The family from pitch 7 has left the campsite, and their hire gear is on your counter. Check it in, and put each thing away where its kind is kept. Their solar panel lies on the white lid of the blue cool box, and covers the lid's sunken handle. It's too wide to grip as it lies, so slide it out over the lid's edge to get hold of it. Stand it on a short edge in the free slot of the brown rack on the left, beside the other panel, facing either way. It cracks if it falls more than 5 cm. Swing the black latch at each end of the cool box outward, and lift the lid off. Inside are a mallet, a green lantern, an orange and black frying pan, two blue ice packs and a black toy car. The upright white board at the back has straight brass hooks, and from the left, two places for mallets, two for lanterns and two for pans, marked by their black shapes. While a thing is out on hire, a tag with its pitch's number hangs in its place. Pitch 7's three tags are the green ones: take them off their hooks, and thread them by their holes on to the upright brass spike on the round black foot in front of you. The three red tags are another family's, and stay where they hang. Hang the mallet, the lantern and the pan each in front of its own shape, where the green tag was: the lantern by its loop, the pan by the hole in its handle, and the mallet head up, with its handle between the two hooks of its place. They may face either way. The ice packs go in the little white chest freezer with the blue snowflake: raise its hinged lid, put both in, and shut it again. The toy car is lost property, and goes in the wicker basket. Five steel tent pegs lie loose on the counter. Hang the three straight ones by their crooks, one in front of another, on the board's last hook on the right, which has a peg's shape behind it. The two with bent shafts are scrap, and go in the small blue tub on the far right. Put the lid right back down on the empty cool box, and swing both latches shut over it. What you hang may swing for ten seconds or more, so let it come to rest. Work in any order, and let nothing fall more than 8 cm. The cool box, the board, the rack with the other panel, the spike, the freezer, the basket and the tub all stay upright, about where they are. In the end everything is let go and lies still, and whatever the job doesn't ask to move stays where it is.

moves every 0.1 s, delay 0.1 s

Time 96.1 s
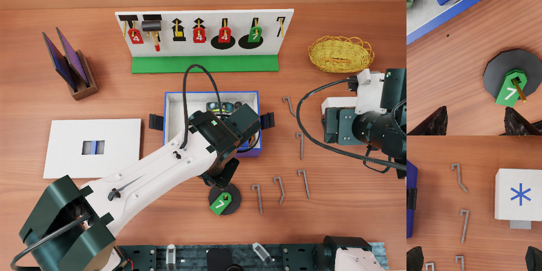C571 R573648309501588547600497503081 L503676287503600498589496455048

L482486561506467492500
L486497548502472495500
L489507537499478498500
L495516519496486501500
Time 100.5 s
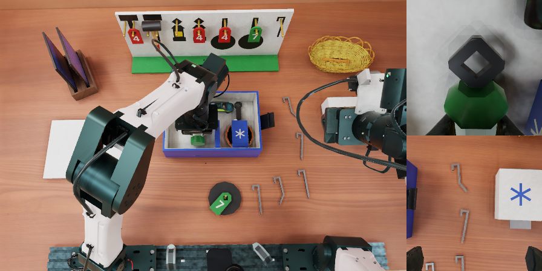C571 R573648309501588547600497503081 L495691314501600493600499500029

L501465499509500494490
L501447498514500491490
L498429496518500490490
L498423496520500489490
L495440502523500492490
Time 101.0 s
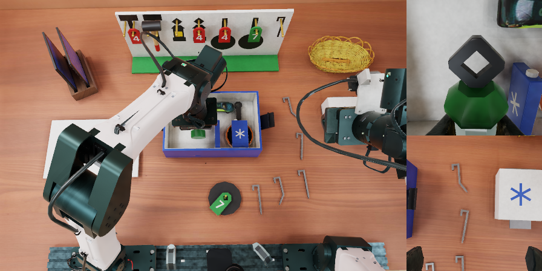C571 R573648309501588547600497503081 L495678316509599507600491499029

L491458507525499495490
L485478515528498501490
L480488521531497505490
L476493525533495508490
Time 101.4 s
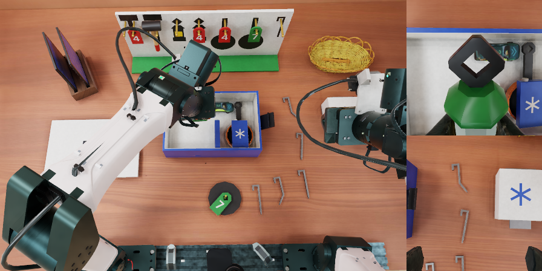C571 R573648309501588547600497503081 L496666323518591538598482496029

L472494526533494509490
L471494526534493510490
L471494526534493510490
L470494525533493511490
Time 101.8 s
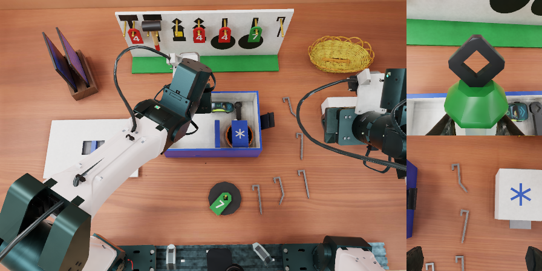C571 R573648309501588547600497503081 L493666335514568572599486494029

L470497525532493512490
L468505526530491512490
L468516524526491514490
L471523523520492514490
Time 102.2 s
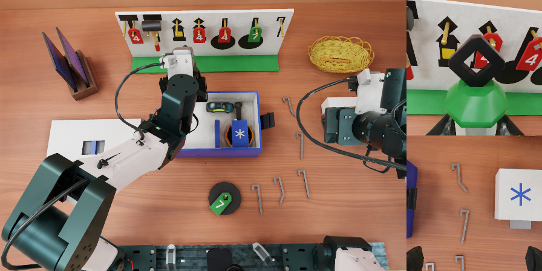C571 R573648309501588547600497503081 L489662347509528595599490494029

L476523525515493513490
L482522523507495510490
L488515525502496507490
L494496525503498503490
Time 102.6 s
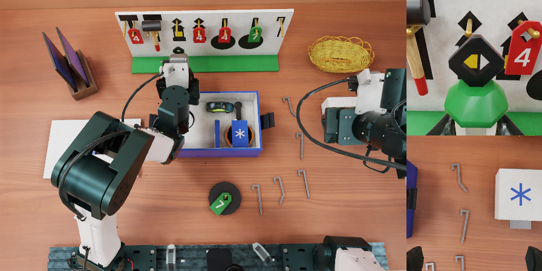C571 R573648309501588547600497503081 L483672356501514599600501499029

L496487524504499501490
L497488515503500500490
L497492507
L498494502
